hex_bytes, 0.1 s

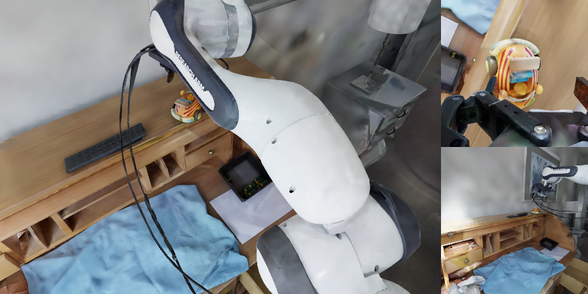R -99 458 631, -28 94 21, -85 -34 40, 88. Camera 1171, 0 74 68, 100 0 0

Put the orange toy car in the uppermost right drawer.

7F87FE8027FA7F1802004
